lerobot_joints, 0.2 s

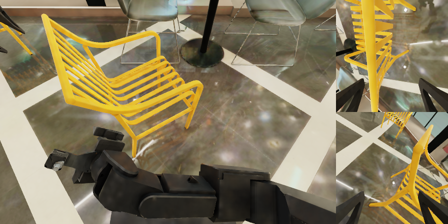R joints -17 -2 83 -106 17 -14 58, 338 226 758, 60 68 -42, 79 -43 43, 83. L joints 93 -56 -111 46 -46 -14 72, 643 515 844, 19 -37 -91, -51 75 -42, 84. Torso joints 144. Base. Camera 217 22 1138, 49 0 -87, 0 -100 0
{"right_j1.pos": -17.2, "right_j2.pos": -2.4, "right_j3.pos": 83.2, "right_j4.pos": -106.0, "right_j5.pos": 16.6, "right_j6.pos": -14.4, "right_j7.pos": 58.1, "right_grip.pos": 83, "left_j1.pos": 92.8, "left_j2.pos": -56.3, "left_j3.pos": -110.9, "left_j4.pos": 46.1, "left_j5.pos": -46.2, "left_j6.pos": -14.3, "left_j7.pos": 71.8, "left_grip.pos": 84, "t1.pos": 144.3, "forward.pos": 0.0, "left.pos": 0.0, "turn_left.pos": 0.0}

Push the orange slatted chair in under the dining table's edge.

{"right_j1.pos": -17.2, "right_j2.pos": -2.4, "right_j3.pos": 83.2, "right_j4.pos": -106.0, "right_j5.pos": 16.6, "right_j6.pos": -14.4, "right_j7.pos": 58.1, "right_grip.pos": 85, "left_j1.pos": 92.8, "left_j2.pos": -56.3, "left_j3.pos": -110.9, "left_j4.pos": 46.1, "left_j5.pos": -46.2, "left_j6.pos": -14.3, "left_j7.pos": 71.8, "left_grip.pos": 85, "t1.pos": 144.3, "forward.pos": 8.0, "left.pos": 5.1, "turn_left.pos": -0.5}
